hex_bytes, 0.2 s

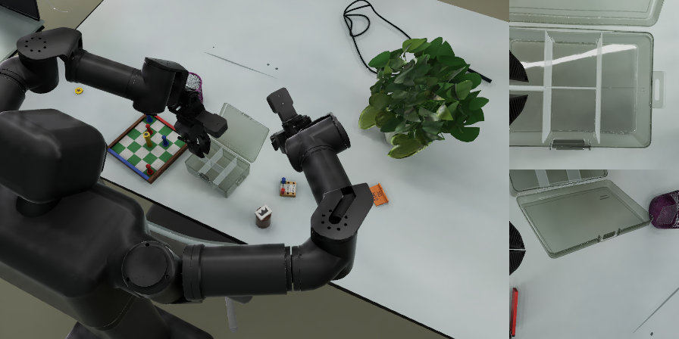R 64 1083 746, -28 80 53, 84 -7 54, 0. L -150 1171 759, 14 98 -10, -61 1 -79, 11. Camera 1236, 0 86 51, 100 0 0

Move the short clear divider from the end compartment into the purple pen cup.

7C581C801800800800FFF7F27EF83D8097FC803DF6
